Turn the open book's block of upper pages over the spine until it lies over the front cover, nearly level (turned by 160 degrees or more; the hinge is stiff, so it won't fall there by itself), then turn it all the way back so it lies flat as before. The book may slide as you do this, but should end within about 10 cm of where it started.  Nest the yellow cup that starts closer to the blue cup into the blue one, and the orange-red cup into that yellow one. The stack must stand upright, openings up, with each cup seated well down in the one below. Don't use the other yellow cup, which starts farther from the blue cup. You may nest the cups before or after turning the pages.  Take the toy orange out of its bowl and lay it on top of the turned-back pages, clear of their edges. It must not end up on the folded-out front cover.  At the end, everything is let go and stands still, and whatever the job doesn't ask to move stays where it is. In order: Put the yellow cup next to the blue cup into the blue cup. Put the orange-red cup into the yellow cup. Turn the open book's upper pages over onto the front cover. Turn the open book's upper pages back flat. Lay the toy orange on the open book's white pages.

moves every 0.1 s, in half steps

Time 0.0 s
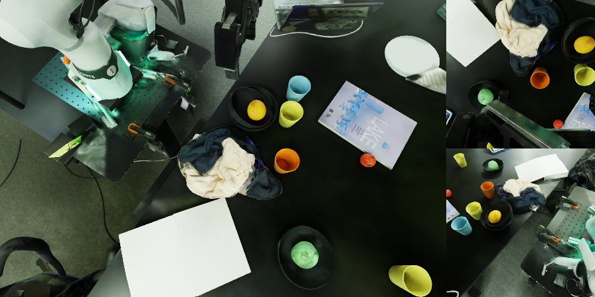C572 R508585319506599484532513594089e396517379

R523538510504502500500
R544574518508504501500
R568608528510504499493
R581628532512506499493
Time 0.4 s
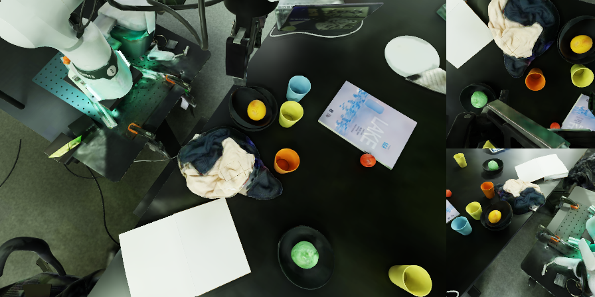C572 R513595321505599487532511594084e400517377

R585632534514508499486
R585630532514508499491
R585626532514508497485
R585622532514508497492
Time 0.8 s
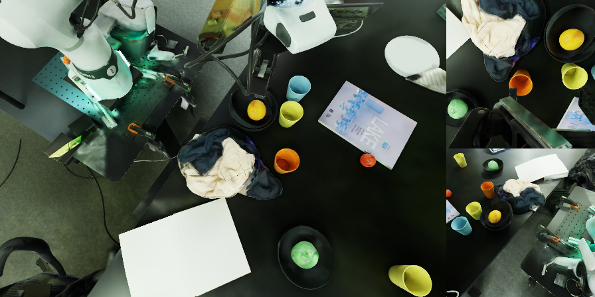C572 R524615326505600493534505594068e413517370

R585622532514510497485
R587620532514510497491
R591620533514510499485
R595618531514508499492
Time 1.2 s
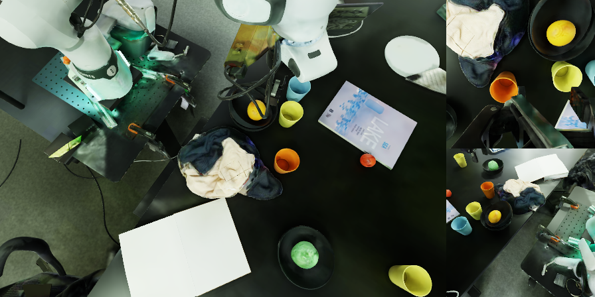C572 R534633331505600499537499593050e427520364

R597620531514508499486
R600622530514510497493
R594626529514510497495
R588628526514510497500
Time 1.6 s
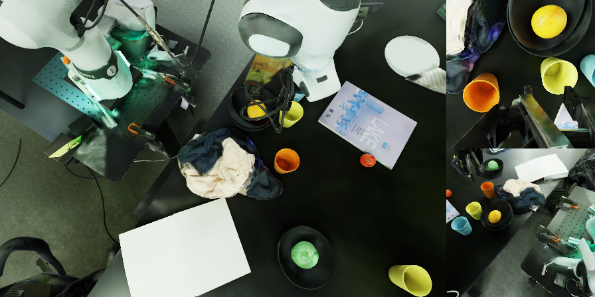C572 R544652335505600506539493592040e443527357

R573624519514508499500
R561618514512508499500
R545598508510508499500
R536582505508508497500
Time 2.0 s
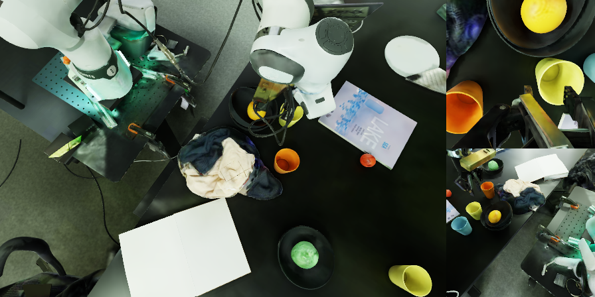C572 R550670338504599511542488590040e454536352

R528556503506506497500
R522536500504504496500
R520514500
R518502500
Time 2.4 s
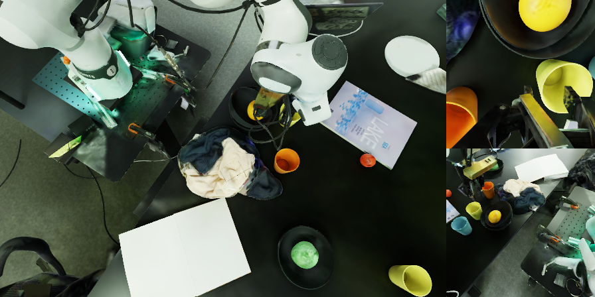C572 R551677338505599512543487589040e458540350

R516496500
R514496499
R512496499
R510498501
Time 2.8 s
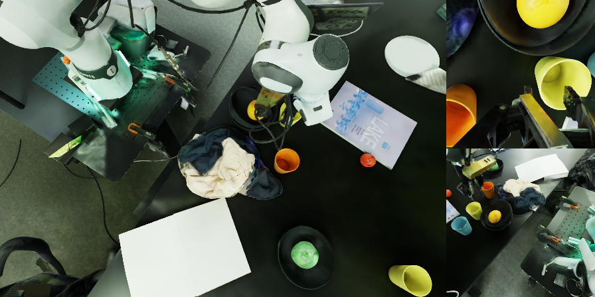C572 R553676338506599512544486589040e459540350

R508500501
R504502500
hold
hold
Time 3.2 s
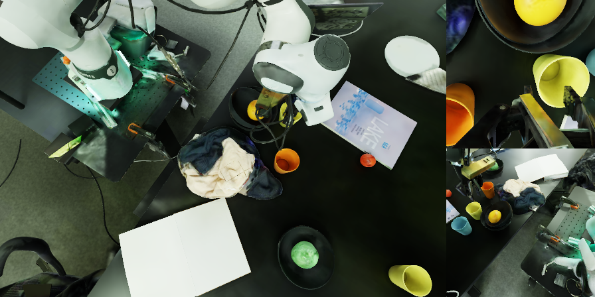C572 R553676338506599513544486589040e459540350

hold
hold
R508524499
R514552499
R516576500
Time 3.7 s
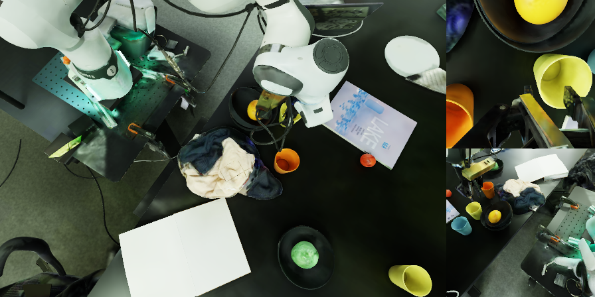C572 R554679338506599513544485589040e460542349

R514590499
R510578499
R508560499
R502532496
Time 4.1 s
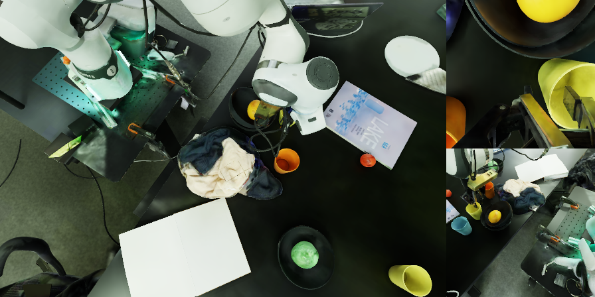C572 R555691339506599515545484588040e465549347

R498510496
R496498496496498502460
R496496496496498502460
R496496496496498502462
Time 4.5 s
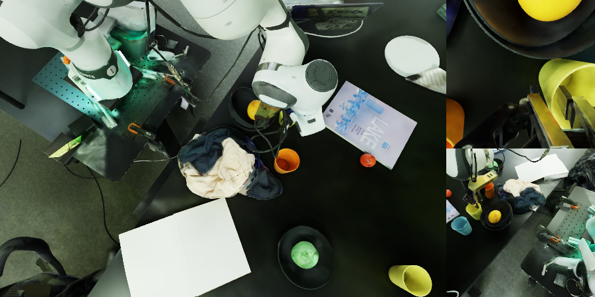C572 R555692338507599515545484588022e466550346

R494496497496498502473
R494496497496498502483
R494496497496498502493
R494496497
